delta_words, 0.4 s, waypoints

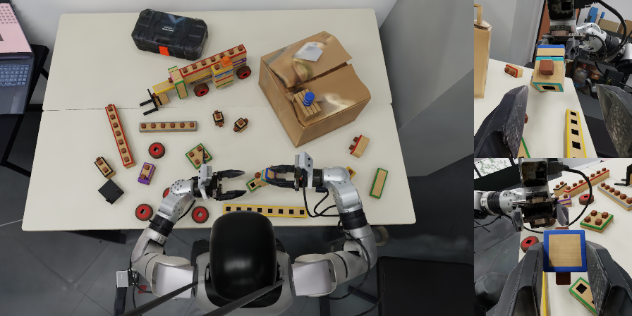R 82 880 248, -98 14 10, 14 26 96, 31. L 2 897 231, 97 -21 8, 3 -25 -97, 55. Camera 1034, -1 95 32, 100 1 0

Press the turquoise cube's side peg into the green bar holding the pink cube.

R left 14 up 13 near 5 ccw 5 tipleft 6 close 31 L up 2 tipright 2 open 1
